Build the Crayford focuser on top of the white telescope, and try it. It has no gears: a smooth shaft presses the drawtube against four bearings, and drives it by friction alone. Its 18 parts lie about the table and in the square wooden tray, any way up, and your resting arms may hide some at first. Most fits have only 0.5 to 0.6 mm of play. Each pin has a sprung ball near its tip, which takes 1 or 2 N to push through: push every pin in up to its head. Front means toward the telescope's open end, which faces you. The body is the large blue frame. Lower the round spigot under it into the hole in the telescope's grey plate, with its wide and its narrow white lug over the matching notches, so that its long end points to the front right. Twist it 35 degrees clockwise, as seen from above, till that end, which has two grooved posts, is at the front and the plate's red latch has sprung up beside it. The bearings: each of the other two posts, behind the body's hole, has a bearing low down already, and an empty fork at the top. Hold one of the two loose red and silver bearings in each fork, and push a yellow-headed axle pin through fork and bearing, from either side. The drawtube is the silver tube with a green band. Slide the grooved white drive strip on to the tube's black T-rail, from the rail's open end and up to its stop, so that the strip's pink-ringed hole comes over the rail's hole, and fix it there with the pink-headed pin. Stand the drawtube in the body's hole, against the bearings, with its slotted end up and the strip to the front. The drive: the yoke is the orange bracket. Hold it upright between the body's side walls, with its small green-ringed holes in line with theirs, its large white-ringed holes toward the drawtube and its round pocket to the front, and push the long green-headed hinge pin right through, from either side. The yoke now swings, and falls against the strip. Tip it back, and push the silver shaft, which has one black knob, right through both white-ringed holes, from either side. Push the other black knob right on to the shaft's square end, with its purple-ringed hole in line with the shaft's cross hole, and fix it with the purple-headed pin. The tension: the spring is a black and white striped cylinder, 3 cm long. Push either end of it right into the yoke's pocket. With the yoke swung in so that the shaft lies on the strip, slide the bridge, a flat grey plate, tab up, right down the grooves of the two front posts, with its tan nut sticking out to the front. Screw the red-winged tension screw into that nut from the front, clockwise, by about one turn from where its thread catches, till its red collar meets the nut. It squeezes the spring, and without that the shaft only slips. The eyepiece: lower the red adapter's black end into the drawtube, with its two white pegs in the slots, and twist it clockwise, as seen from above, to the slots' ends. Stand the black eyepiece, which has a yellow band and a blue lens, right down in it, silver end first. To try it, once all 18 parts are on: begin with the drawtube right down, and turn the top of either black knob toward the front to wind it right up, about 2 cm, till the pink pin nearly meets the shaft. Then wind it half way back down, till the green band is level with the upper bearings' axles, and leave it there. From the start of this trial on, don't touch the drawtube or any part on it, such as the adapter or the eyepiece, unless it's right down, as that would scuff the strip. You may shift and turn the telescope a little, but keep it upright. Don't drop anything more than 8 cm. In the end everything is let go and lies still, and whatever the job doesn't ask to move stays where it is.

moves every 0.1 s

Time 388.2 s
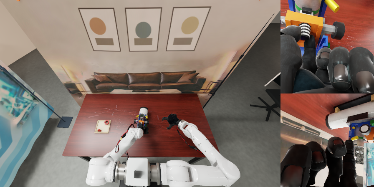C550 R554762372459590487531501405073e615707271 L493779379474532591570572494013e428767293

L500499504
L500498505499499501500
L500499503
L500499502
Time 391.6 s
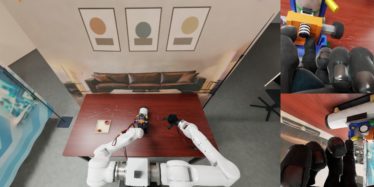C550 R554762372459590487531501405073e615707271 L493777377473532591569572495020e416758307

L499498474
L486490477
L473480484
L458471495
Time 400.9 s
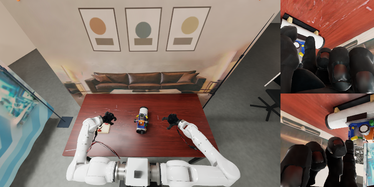C550 R554762372459590487531501405073e615707271 L430761376539591485537499593021e382746277

L502506499
L501503499
hold
hold
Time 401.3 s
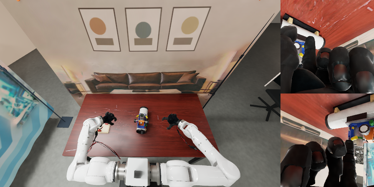C550 R554762372459590487531501405073e615707271 L430762376539591485537499593021e382747277

R511506503500504499466 L500501500499501500540
R522511505500508499466 L500501500499501500540
R531517506499510499485 L500500500500500500534
R533519505499510499500 L500500500500500500517
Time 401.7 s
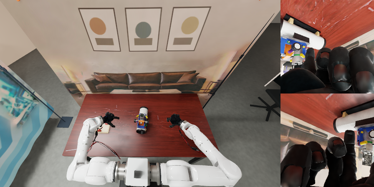C550 R563766374459591492521501402038e616704271 L430763376539591484538500593069e382747277

R530518505499510499500 L500500500500500500508
R530518505499510499500
R531518505499510499500
R533520506499510499500
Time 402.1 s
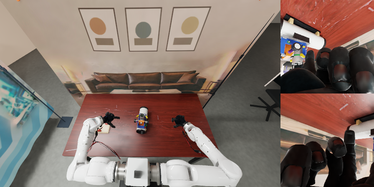C550 R575772376459591497507500400038e616703270 L430763376539591484538500593073e382747277

R520513503499506499500
R520513504499506499500
R526515506500508499500
R534519507500510499500
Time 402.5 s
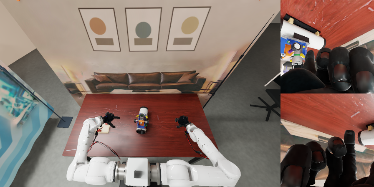C550 R585778378460592501497500400038e616706270 L430763376539591484538500593073e382747277

R521512503500506499500
R521513503499507499500
R526516506500508499500
R533520507500510499500
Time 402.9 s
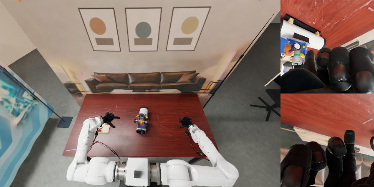C550 R595784380462592505487500401038e615710270 L430763376539591484538500593073e382747277

R521511505500506500500
R520511505500506500500
R526514507500508499500
R533519507500510499500
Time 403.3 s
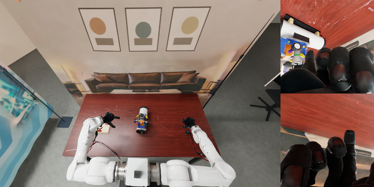C550 R604789382463592509476500403038e614715270 L430763376539591484538500593073e382747277

R520511505500507499500
R520512505500507499500
R525514507500508499500
R533519507500510499500
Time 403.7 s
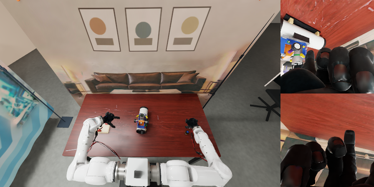C550 R614795384465593512466500406038e612721271 L430763376539591484538500593073e382747277

R520511505500506500500
R520512505500506500500
R525515507500508499500
R531520507500510499500
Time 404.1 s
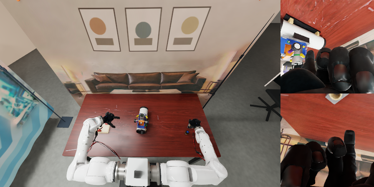C550 R624801386467593516457500410038e609727274 L430763376539591484538500593073e382747277

R519512505500506499500
R517511505500505499500
R519512506500506499500
R520514505500506500500
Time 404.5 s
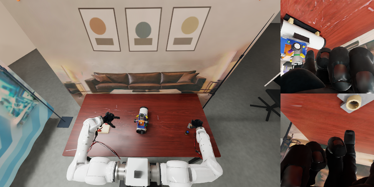C550 R631806387470594518449500414038e606732278 L430763376539591484538500593073e382747277

R516511504500505500500
R510507503500504500500
R507506503
R507507502
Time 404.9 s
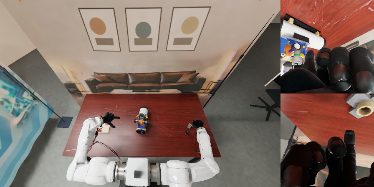C550 R636809388471594519446500416038e604735281 L430763376539591484538500593073e382747277

R507507502500502500500
R505506502
R504505502
R505505501
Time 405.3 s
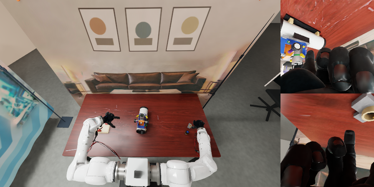C550 R638812389471594520444500417038e602737284 L430763376539591484538500593073e382747277

R505505502500501499500
R503504502
R501502501
hold
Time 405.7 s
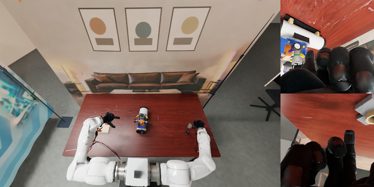C550 R639813389472594520444501417038e601738286 L430763376539591484538500593073e382747277

hold
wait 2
R498507501
R497513501500500501500
R497515500
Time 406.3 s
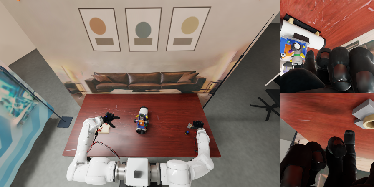C550 R638816389471594520444500417038e600739287 L430763376539591484538500593073e382747277

R500509500
R500507501
R500507501
R500507500
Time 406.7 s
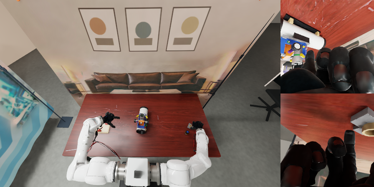C550 R638819389471594520444500417038e597741291 L430763376539591484538500593073e382747277

R500504500
R500504500
R500506501
R500508500
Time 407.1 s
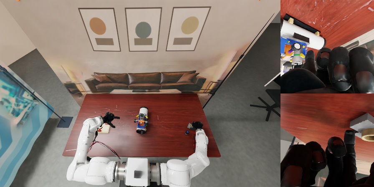C550 R638821389471594520444500417038e596741293 L430763376539591484538500593073e382747277

R500504500
hold
hold
hold
hold
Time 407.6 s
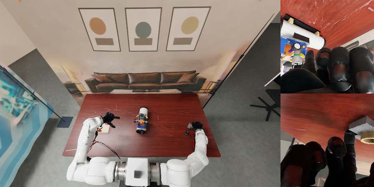C550 R638822389471594520444500417038e595742294 L430763376539591484538500593073e382747277

R501500500500500501478
R501500500500500501478
R500500500500500500491
hold
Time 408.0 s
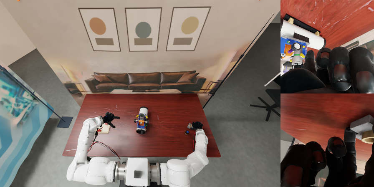C550 R638822390471593520444500417025e595742294 L430763376539591484538500593073e382747277

hold
hold
R501500500500500500507
hold
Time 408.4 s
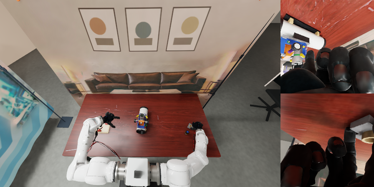C550 R638822389471593520444500417025e595742294 L430763376539591484538500593073e382747277

hold
hold
hold
Re493508500
Re486515500
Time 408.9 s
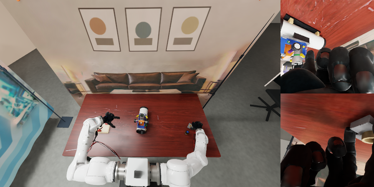C550 R638822390472594518446500416025e593743295 L430763376539591484538500593073e382747277

R501500499501502503500e480518502
R502500498501503502500e477517506
R500504496500502503500
R499506494500502503500e486510503
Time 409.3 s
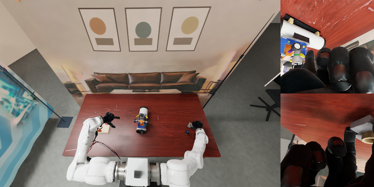C550 R638821391472594520445502416025e589746295 L430763376539591484538500593073e382747277

R499507494e489508502
R497504498500502503500
R499504496
R497506495
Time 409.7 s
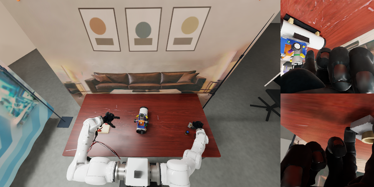C550 R639821391472594521444502417025e588748296 L430763376539591484538500593073e382747277

R497507495
R498506496
R499503497
hold
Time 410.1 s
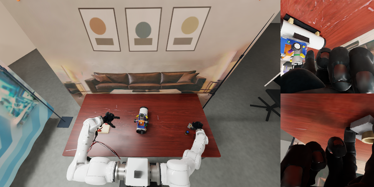C550 R638822390471594520444500417025e587748296 L430763376539591484538500593073e382747277

hold
hold
hold
R500491500
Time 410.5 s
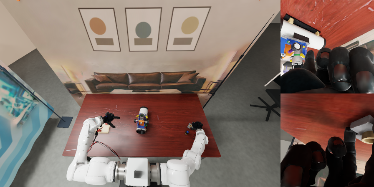C550 R638822389471594519444500417025e587749294 L430763376539591484538500593073e382747277

R500480500500501501500
R496466500502500499500
R491461499503498497500
R485456498505492492500
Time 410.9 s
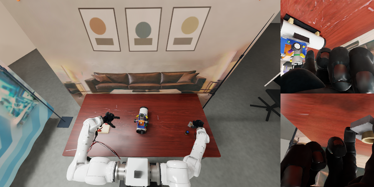C550 R635809389473594521446503416025e585754284 L430763376539591484538500593073e382747277

R482454497506488488500
R478454497506487486500
R477455496506487486500
R474457496506487486500
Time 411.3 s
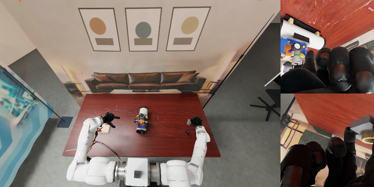C550 R627791388486596524463518409025e586756273 L430763376539591484538500593073e382747277

R472458496506487486500
R469461496506487486500
R468462495507487486500
R465465495506487486500
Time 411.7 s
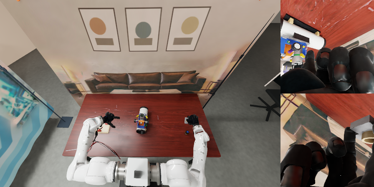C550 R615776387500595531485531406025e587754264 L430763376539591484538500593073e382747277

R463467495506487486500
R460470495506486486500
R458474495506486486500
R460479495506488488500
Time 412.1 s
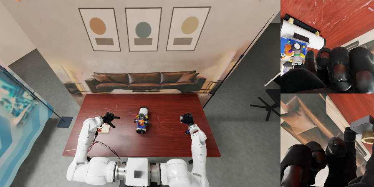C550 R599765386512591540508539408025e589752258 L430763376539591484538500593073e382747277

R462483496505489489500
R470488497504491491500
R469489497504491491500
R467490496504490490500
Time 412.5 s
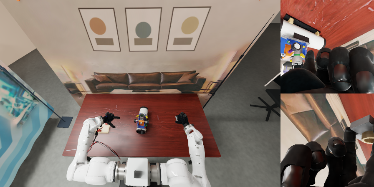C550 R587760385519586546526541413025e590750256 L430763376539591484538500593073e382747277

R468490496504491492500
R468492496504491492500
R465492496505490490500
R468493496504491491500
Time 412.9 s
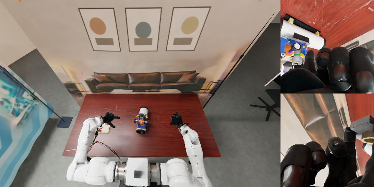C550 R575757384524581554542541419025e592749255 L430763376539591484538500593073e382747277

R467494496504491492500
R464495496504490491500
R467495496504491492500
R467495497504491491500
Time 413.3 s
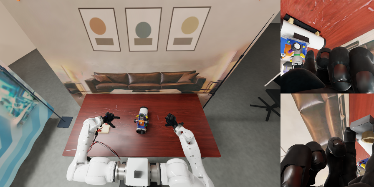C550 R563756383527575560556539427025e594747256 L430763376539591484538500593073e382747277

R464495497505490490500
R466495497504491492500
R466496496504491492500
R464496496505490490500
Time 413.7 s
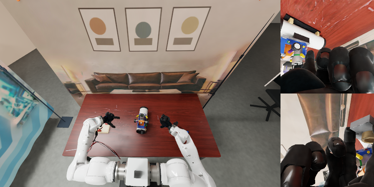C550 R550755382529568568569534436025e596746259 L430763376539591484538500593073e382747277

R467496496504491492500
R467496497504491492500
R464497497505490491500
R467498496504491492500
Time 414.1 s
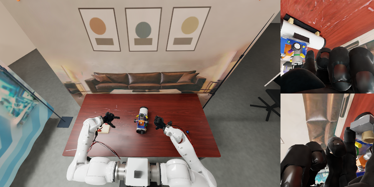C550 R537754381528560575580528447025e598745265 L430763376539591484538500593073e382747277

R467498496504491492500
R464498496505490490500
R467497496504490492500
R466497496504490492500
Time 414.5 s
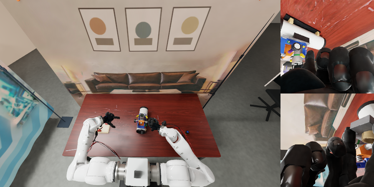C550 R525754380526553581589519459025e597745272 L430763376539591484538500593074e382747277

R464498496505490490500
R466498495504491492500
R466497496504491492500
R463498496505490491500
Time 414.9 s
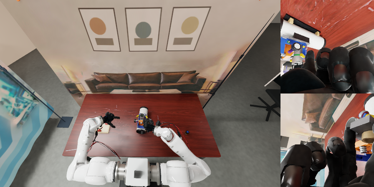C550 R512754379522545587595508471025e595747280 L430763376539591484538500593074e382747277

R467499496504491492500
R471501497503492493500
R474502498503493494500
R476503497503493494500
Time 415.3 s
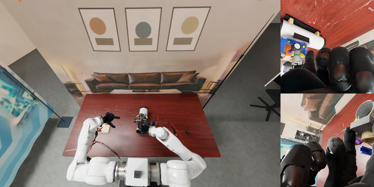C550 R500755378517539590598499482025e591748288 L430763376539591484538500593074e382747277

R481503497503494495500
R490501499501497498500
R493503499e502494508
R494506499500500499500e503494508
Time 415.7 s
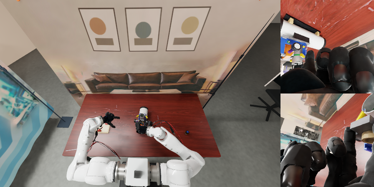C550 R496756377515537591599497485025e590747292 L430763376539591484538500593074e382747277

R494507499
R495506500
R495505500501499500500
R495505500
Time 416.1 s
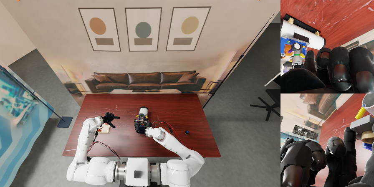C550 R494759377515537592599496486025e590747293 L430763376539591484538500593074e382747277

R495505499e502495506
R496503499e503494507
R498501500
hold
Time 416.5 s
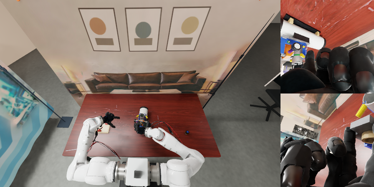C550 R493760377515536592599495486025e591746294 L430763376539591484538500593074e382747277

hold
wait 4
R500503499501499499500
R499506498
R499507499
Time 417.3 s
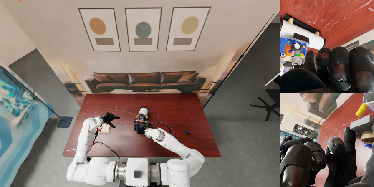C550 R493761377514535592599495487025e591746294 L430763376539591484538500593074e382747277

R500504499
Re502497502
Re502497502
hold
